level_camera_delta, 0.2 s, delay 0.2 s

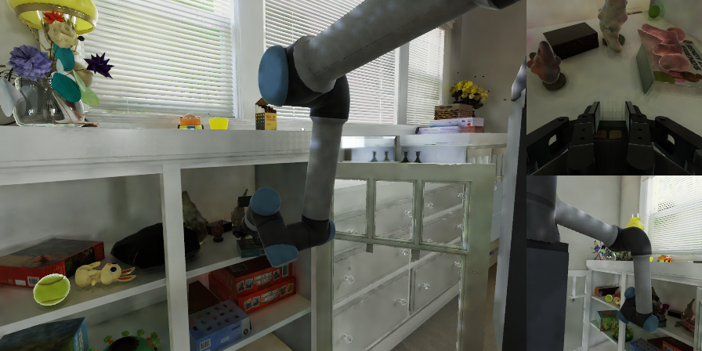R -55 314 929, -21 58 79, 97 0 26, 30. Camera 349, 0 11 99, 100 2 0

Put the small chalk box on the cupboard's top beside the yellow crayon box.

R499487501500500500501
